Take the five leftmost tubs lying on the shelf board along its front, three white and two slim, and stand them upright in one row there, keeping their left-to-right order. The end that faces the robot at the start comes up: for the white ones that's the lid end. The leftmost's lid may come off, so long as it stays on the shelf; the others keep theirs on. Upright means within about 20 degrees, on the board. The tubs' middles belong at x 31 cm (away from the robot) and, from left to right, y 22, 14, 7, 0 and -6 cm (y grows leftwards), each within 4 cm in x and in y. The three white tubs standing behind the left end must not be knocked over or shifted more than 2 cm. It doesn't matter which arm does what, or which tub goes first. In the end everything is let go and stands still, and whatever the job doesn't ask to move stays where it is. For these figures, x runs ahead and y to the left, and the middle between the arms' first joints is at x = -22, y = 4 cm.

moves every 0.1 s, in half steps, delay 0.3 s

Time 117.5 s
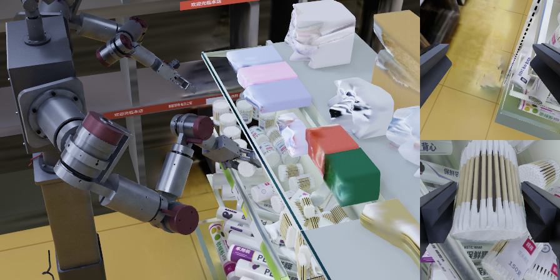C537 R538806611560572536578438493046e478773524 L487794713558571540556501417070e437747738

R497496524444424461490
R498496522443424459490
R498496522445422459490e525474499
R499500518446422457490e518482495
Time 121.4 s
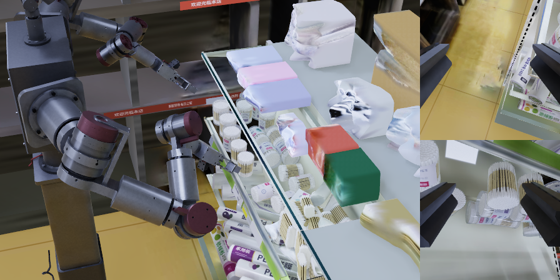C537 R521794596552571548433499574058e491763502 L487794713558571540556501417070e437747738

R503504482
R502502494
hold
hold
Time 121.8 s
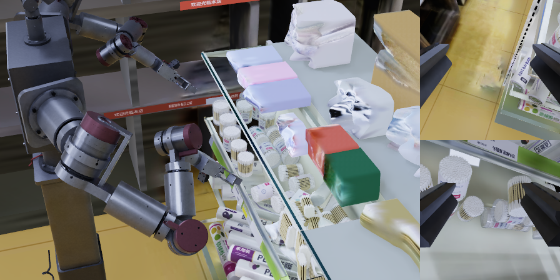C537 R522795587552572547434500575058e489763492 L487794713558571540556501417070e437747738

hold
hold
hold
hold
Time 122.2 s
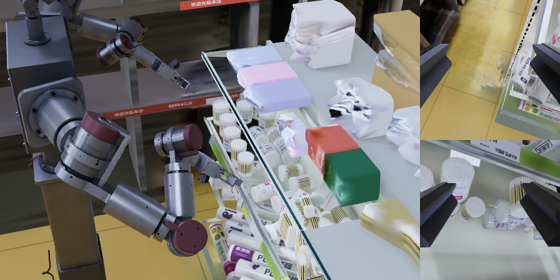C537 R522795587552572547434500575058e489763491 L487794713558571540556501417070e437747738

hold
hold
hold
hold
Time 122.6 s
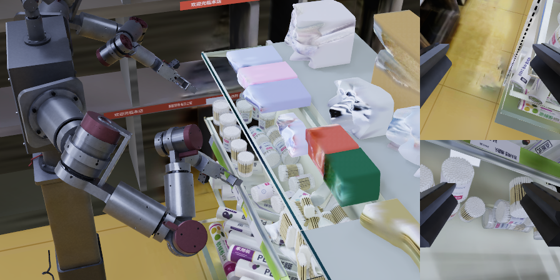C537 R522795587552572547433500575058e489763491 L487794713558571540556501417070e437747738

hold
hold
hold
hold
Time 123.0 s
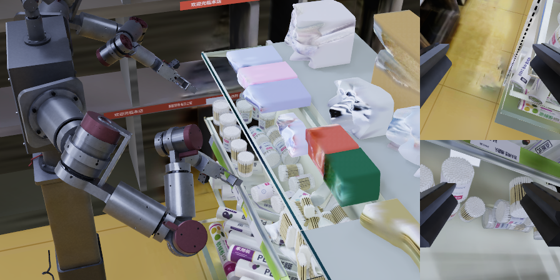C537 R522795587552572547433500575058e489763491 L487794713558571540556501417070e437747738

done
